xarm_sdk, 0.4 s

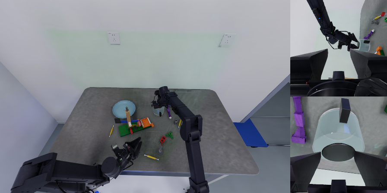R 563 -142 106, 46 17 -87, -34 94 1, 60. L 202 -4 230, 79 -61 7, 1 -11 -99, 44. Camera -75 -39 849, 70 1 -71, 2 -100 0
right.set_servo_cartesian([562.7, -141.9, 105.8, 179.5, 29.4, -160.2])
right.set_gripper_position(578)
left.set_servo_cartesian([201.6, -4.4, 230.4, -85.9, -4.7, -128.4])
left.set_gripper_position(429)

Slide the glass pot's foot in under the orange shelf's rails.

right.set_servo_cartesian([561.7, -143.0, 133.8, 180.0, 31.4, -160.4])
right.set_gripper_position(178)
left.set_servo_cartesian([201.8, -4.5, 230.3, -85.9, -4.8, -128.4])
left.set_gripper_position(422)
